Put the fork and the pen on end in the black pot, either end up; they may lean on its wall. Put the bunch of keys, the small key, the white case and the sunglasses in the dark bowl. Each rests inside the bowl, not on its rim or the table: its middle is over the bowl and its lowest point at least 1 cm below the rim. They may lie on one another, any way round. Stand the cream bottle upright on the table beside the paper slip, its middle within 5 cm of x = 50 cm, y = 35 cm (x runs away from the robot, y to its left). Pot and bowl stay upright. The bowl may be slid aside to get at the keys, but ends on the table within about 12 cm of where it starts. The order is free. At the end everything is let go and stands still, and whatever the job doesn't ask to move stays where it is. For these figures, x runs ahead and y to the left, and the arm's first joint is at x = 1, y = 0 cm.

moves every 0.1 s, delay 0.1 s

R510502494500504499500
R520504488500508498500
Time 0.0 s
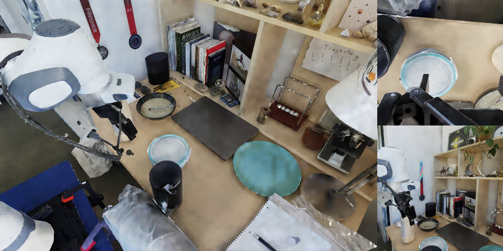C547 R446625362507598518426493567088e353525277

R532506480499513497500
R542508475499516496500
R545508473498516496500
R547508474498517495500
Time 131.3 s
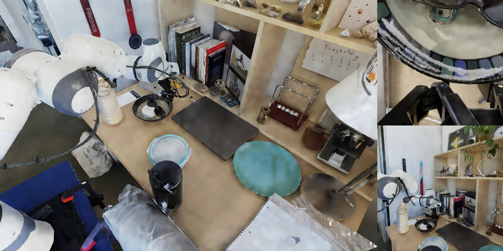C547 R469681471511598516421499561042e413575360

R489498483
R490497486
R491497487
R491499488
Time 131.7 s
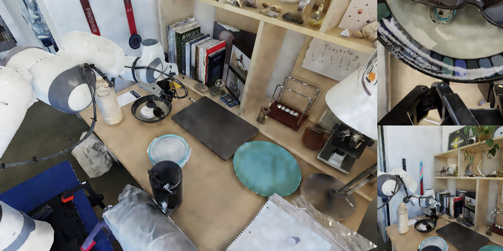C547 R468680470511598516421499561042e413573359

R491502489
R491504489
R492505489
R492505489
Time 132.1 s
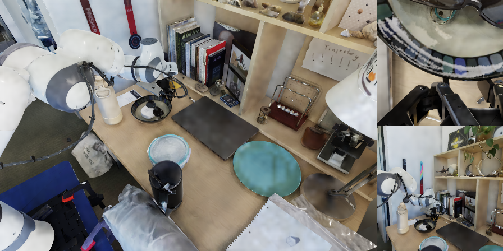C547 R468679469511598517421499561042e413572358

R492505489
R492505489
R492505489
R492505490
R492505491
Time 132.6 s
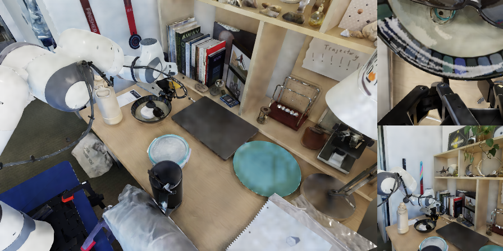C547 R467679469511598517421498562042e413571358

R494505493
R495505495
R496505496
R496506497
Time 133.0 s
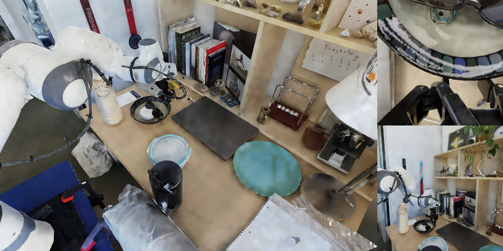C547 R467679467511598516421499561042e413569357

R497505498
R498504499
R498502500
R498502500
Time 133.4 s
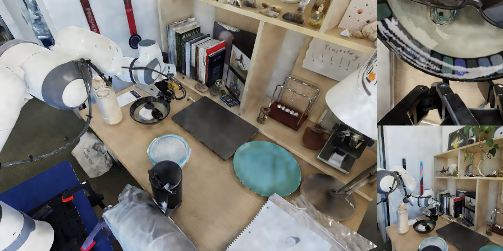C547 R466680467511598516421499561042e413569357

R499502500
R499502500
R499502500
R499501500
R502496509
R506491518500499500500
R504494533501497499500
R502497547502496498500
R499505553502495498500
R498512553503493497500
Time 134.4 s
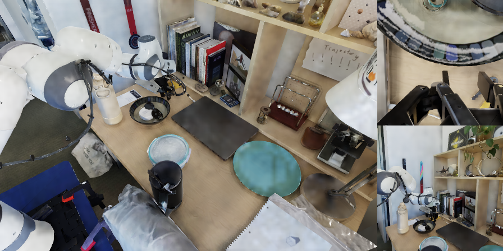C547 R465677474512598518420499560042e412573359

R500515548504491496500
R503514541504491496500
R505511535504492496500
R506508531504493497500
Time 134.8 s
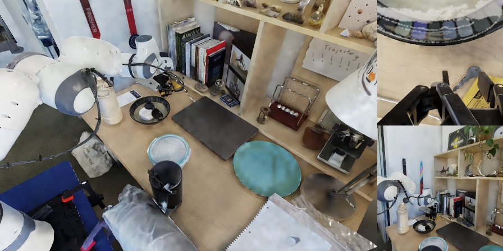C547 R463680483514597521417500555042e410581364

R506508526503494497500
R505510522503495498500
R504511519502495498500
R503512517502496498500
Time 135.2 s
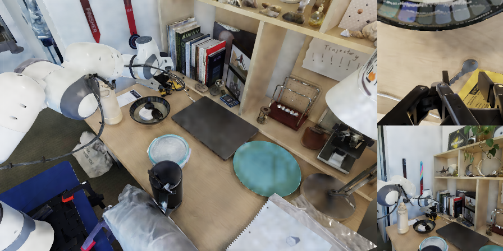C547 R463681486514596523415500553042e410585365

R502512517502496498500
R502511516502496498500
R503508515502496498500
R503506514502497499500
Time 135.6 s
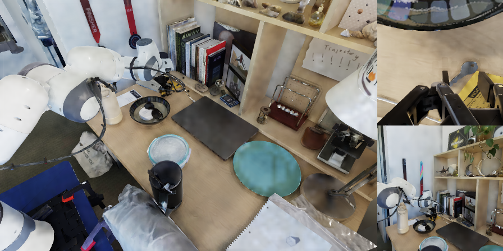C547 R463684488514596524415500552042e410588366

R504504513502497499500
R503503512502497499500
R502503511501497499500
R502503511501497499500
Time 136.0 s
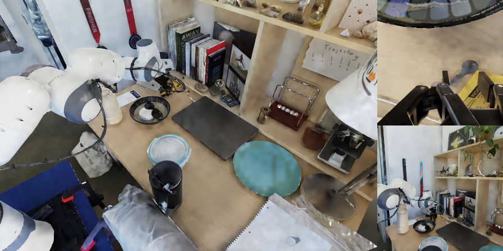C547 R463684488514596524415500552042e410590366

R502503511501497499500
R501504510501497499500
R501504509501497499500
R501504509501497499500
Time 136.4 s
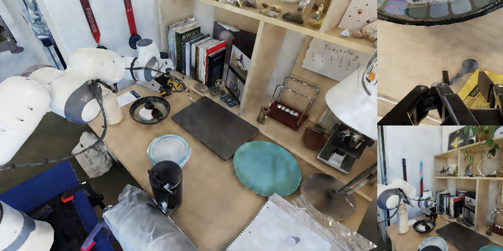C547 R464684489514596524415500552042e410590367

R501503509501497499500
R501503509501497499500
R501503509501497499500
R501503509501497499500
R501503509501497499500
R502502509501497499500
R503499509
R505495508
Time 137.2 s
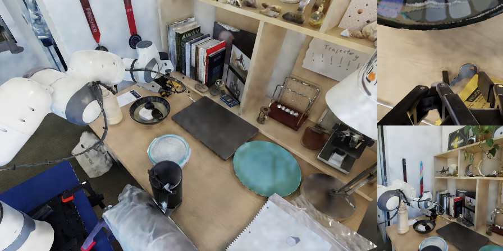C547 R463687489514596524413500550042e409592367

R505492507
R505491505
R504491504
R504491504
